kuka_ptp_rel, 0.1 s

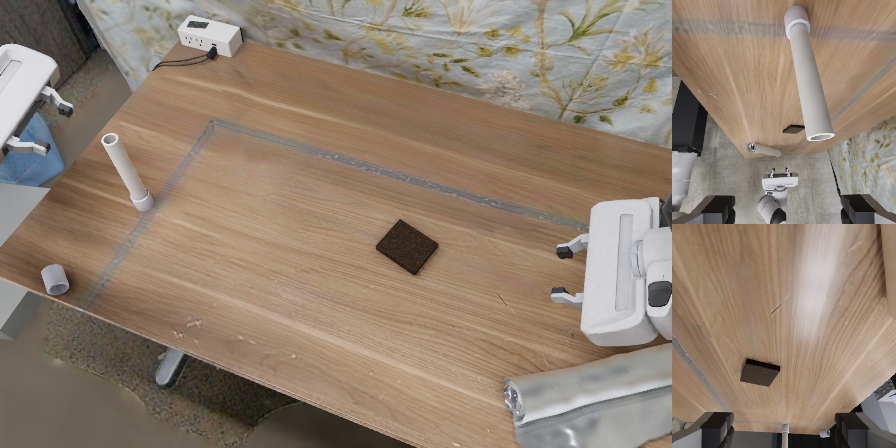R joints -56 34 52 -126 31 137 101, 541 -197 160, 1 73 -68, -100 -1 -3, 56. L joints 32 43 22 -84 -55 69 16, 493 565 233, 12 -90 -42, 99 9 8, 59. Camera 146 -5 773, 51 18 -84, 33 -94 0

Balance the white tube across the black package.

R: PTP_REL {A1 0.27, A2 -0.02, A3 -0.23, A4 0.18, A5 -0.06, A6 -0.29, A7 0.11}
R: GRIP(59.1)
L: PTP_REL {A1 0.91, A2 2.68, A3 -0.64, A4 2.02, A5 -0.61, A6 0.40, A7 -0.46}
L: GRIP(60.5)
